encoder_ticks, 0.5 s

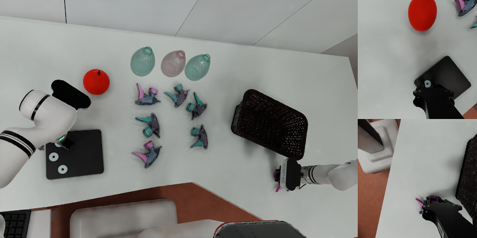R joints 56 61 -54 89 119 15 123, 155 -502 22, 4 -14 -99, 97 -25 7, 31. L joints -34 -95 -58 -70 -52 76 184, 314 267 18, 0 0 -100, -58 -82 0, 25. Camera 158 207 861, 24 -35 -91, -10 -94 34
2685,2740,1438,3056,3407,2214,3448,31,1663,969,1384,1252,1455,2909,4141,25

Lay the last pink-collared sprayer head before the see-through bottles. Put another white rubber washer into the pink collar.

2787,2618,1400,3190,3372,2189,3428,0,1656,1031,1352,1134,1416,3000,4093,21
